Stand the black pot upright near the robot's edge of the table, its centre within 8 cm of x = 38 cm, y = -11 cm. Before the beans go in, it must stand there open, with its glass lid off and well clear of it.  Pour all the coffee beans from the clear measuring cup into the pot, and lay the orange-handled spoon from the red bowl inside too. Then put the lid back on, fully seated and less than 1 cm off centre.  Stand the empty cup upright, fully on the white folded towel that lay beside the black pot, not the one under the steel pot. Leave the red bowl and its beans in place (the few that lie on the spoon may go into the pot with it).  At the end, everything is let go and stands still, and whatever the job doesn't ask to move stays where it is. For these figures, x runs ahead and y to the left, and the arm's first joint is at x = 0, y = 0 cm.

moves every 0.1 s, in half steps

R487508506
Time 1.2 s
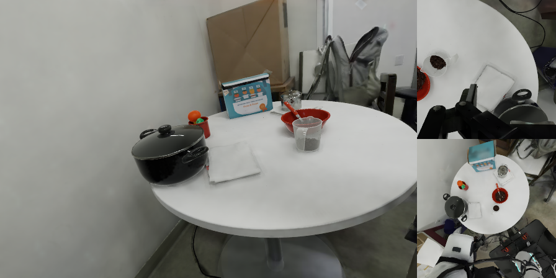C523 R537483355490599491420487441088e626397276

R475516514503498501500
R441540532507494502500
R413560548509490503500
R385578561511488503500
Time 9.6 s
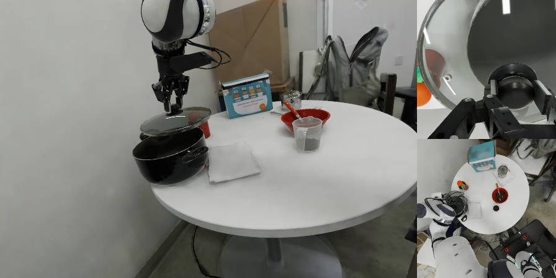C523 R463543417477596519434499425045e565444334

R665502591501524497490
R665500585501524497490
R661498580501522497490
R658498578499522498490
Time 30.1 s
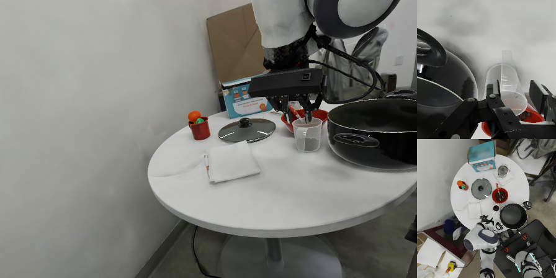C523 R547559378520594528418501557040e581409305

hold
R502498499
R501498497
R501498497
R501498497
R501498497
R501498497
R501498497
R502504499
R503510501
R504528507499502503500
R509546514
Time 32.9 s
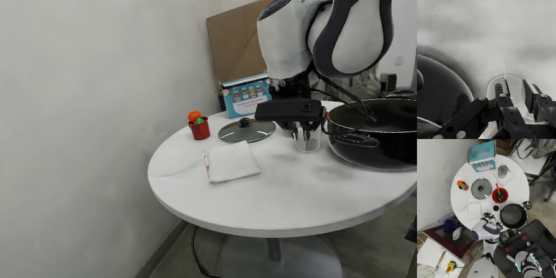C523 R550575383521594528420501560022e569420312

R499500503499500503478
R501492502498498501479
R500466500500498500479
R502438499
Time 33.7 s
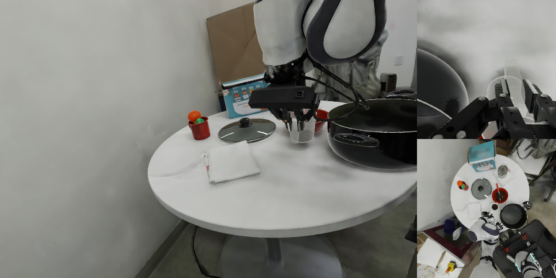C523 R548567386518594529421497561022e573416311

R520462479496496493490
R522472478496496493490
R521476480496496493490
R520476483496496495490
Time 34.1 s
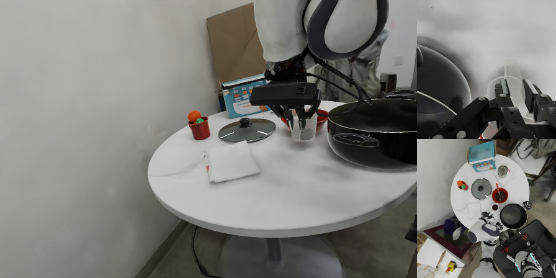C523 R549566385520594528420499560022e575415310

R514476485
R509478489
R504486494
R502492499
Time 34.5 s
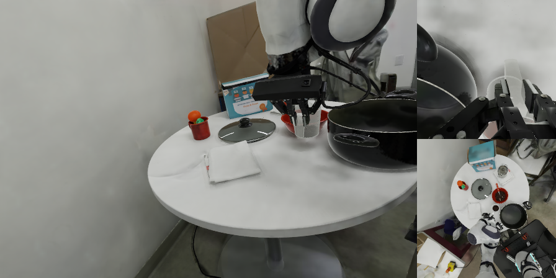C523 R550563383520594527420500559022e578412308

hold
R499504504
R499506504
R499506504
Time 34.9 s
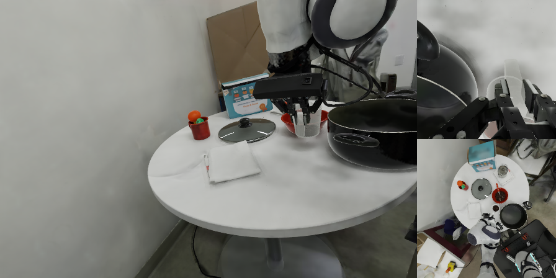C523 R551563382520594527419500559022e578412308

R497506505
R497506505
R497506505
R497506505
R497504505
R497504505
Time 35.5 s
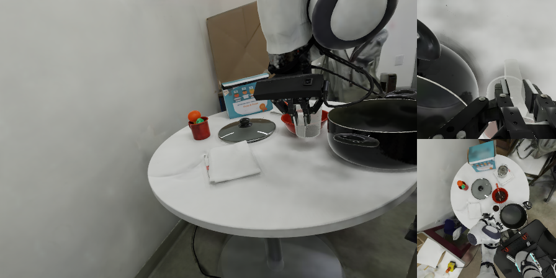C523 R551563382520594527419501559022e578412308

R496502506
R496500506
R495500504
R497500503
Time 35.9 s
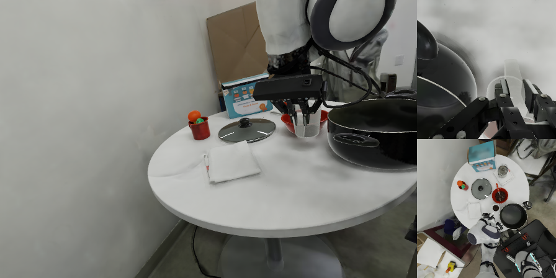C523 R551563383520594527419501559022e577412308

hold
hold
hold
hold
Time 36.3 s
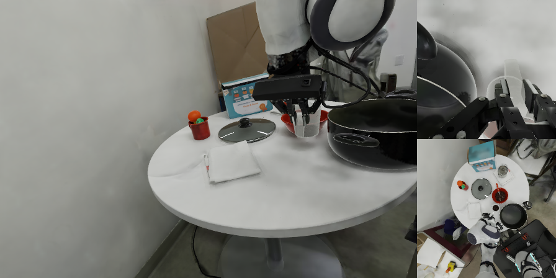C523 R550563383520594527419500559022e578412308

R500488500497502503490
R501474502494502506490
R503436501482502514490
R504400499471502520490
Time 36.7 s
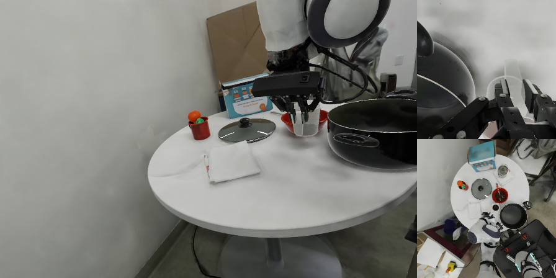C523 R550561385518595524421499561022e581411309

R515372495459500528490
R523356488454498534490
R538364475448498540490
R548380461445496543490
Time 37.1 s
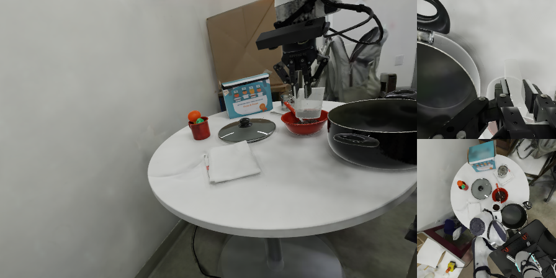C523 R555544387503600504423500564022e598403309

R556400452440496549490
R559416449439496552490
R560426451440496554490
R559432455440498555490
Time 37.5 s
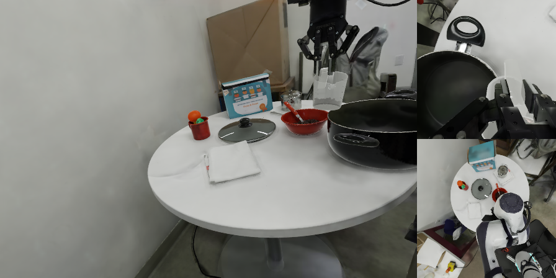C523 R567533381482595474424503565022e610400307

R556444460443498557490
R552452466445500558490
R549472471447500557490
R547488476447502557490
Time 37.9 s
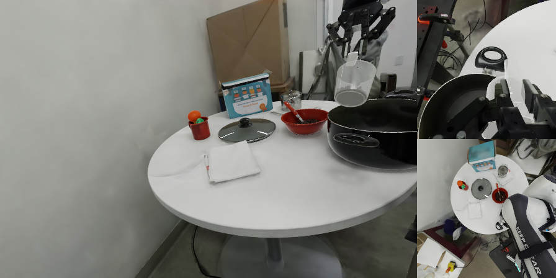C523 R580526375459576450425503566022e613402313

R544500481449502555490
R544508488449502555490
R539510496452502554490
R536508501454502553490
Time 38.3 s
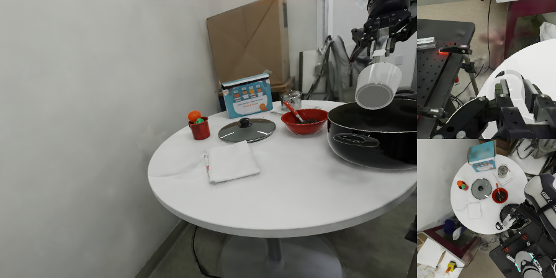C523 R590527370444550434426505567022e611411329

R527506510459502549490
R516504518461502549490
R504502526466502545490
R497500530470502544490
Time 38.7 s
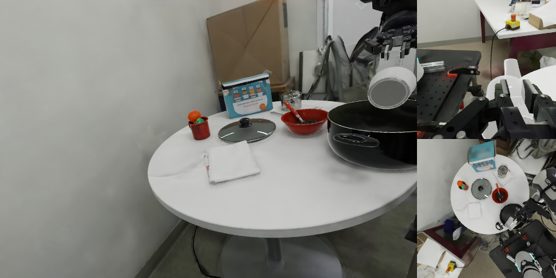C523 R596528369436524427426506567022e613425345

R494500533471502541490
R495496535473502540490
R495496537473504540490
R497496537473504540490
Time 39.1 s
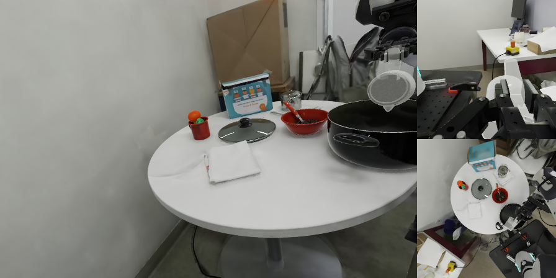C523 R597529371434504425425506566022e617438354

R497496535478504537490
R496496533482506533490
R492492528490506527490
R489490525496506520490
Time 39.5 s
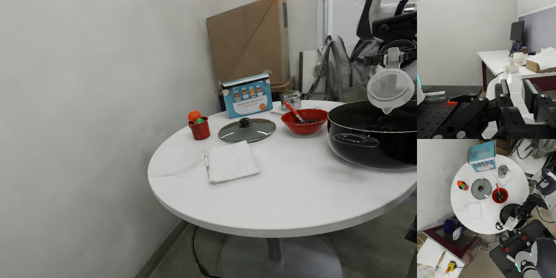C523 R598531373434490425425506566022e620448359

R489486523501504516490
R485482520502504514490
R485480518502506514490
R486482515502506514490
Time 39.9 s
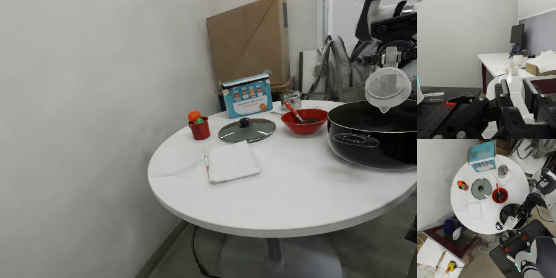C523 R598530374434488425425504566022e620449359

R489488512502506512490
R494494508501504508490
R499498503
hold
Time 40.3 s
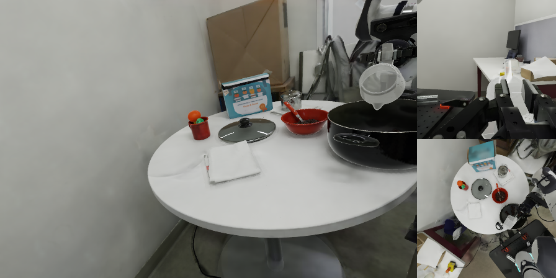C523 R597529375433486427426500567022e621450359

hold
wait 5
R491496499506498494490
R484492497513496487490
R465484495531490473490
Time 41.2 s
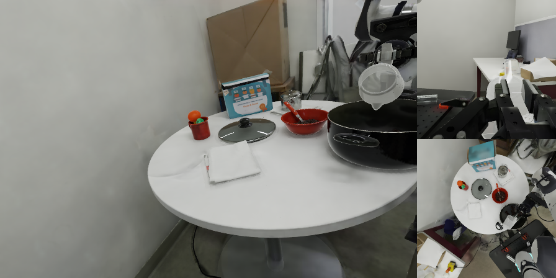C523 R596529376434487426426499567022e620448359

R448476490548486459490
R432464480563482448490
R423452471569480441490
R409456467572480443490
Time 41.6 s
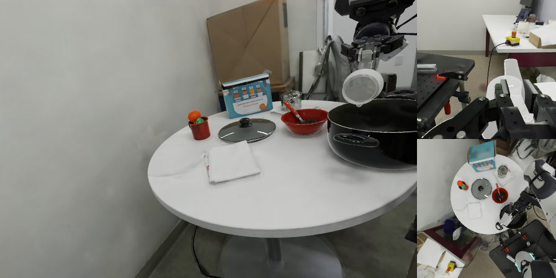C523 R586526378442522422419497559022e610432349

R400464464572482445490
R383486465574482450490
R371504467575480454490
R358520473574478457490
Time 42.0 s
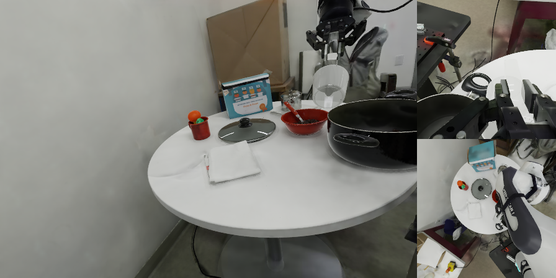C523 R565524378460562432412496548022e602412328

R351528477575478459490
R352538485576476462490
R356544491577476466490
R362556497579478472490
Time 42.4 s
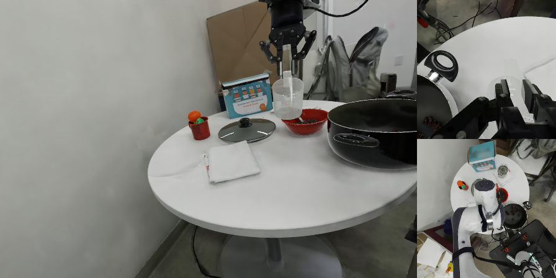C523 R538530378482589458406498534022e596406315

R367566499580478476490
R374580501582476481490
R377592503582476486490
R377604503583474490490
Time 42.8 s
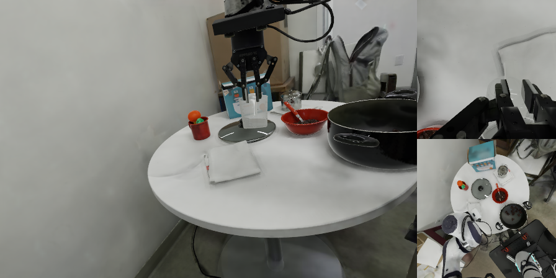C523 R517541378495600497402496521022e585409309

R375612503582474492490
R379614504578474493490
R380614508574474495490
R411600512554480497490
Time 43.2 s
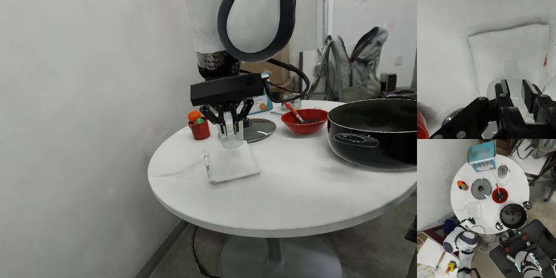C523 R500559375499595532400496508022e566419302

R437584519537486498490
R464560525521490501490
R480536530514494504490
R487516525509494503490
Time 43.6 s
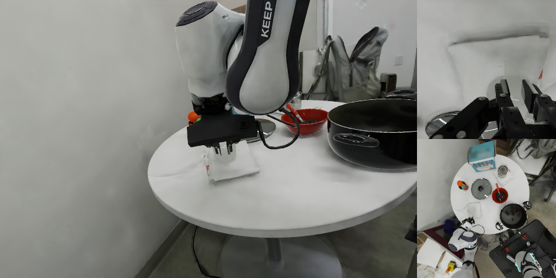C523 R495570377499591542400497504022e553431296

R490508516505496503490
R494506506505496503490
R494506502503496503490
R496504501503494503490
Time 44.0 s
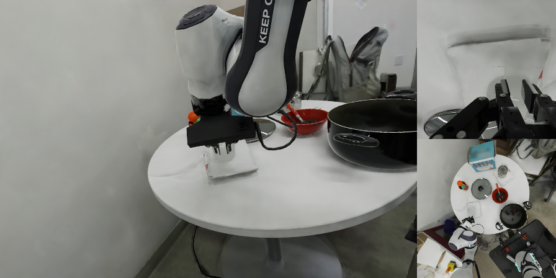C523 R494570378499590543400496504022e552432296

R496504501503494503490
R496504501503494501527
R497504499503494501527
R497504499503496501526
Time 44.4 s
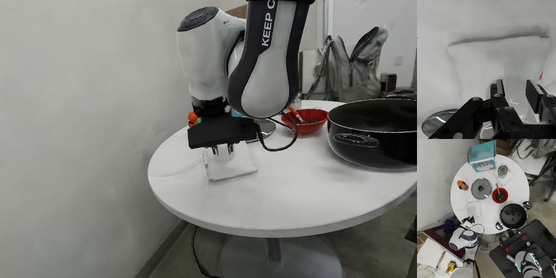C523 R494571378498590544400496503036e552433296

R497500499501498502517
R498494501501500502507
R498490501
R500490500
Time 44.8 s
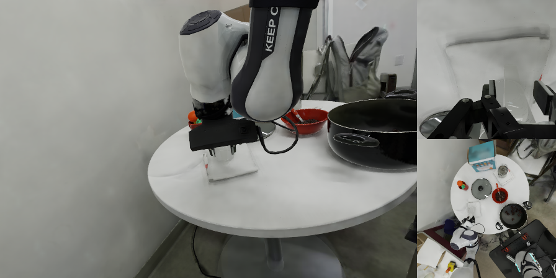C523 R494572379497590544400495502049e552434296

R499490498
R499492496
R501492496
R501494496
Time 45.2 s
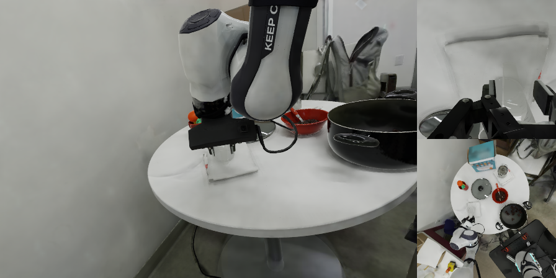C523 R494571379496590544400495502049e552433296

R503496495
R504498494
R504500494
R507500496
R507500496
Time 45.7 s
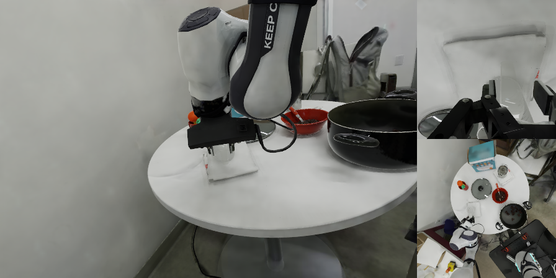C523 R493571379496590544400495502049e552433296

R508500498
R506500498
R504500499
hold
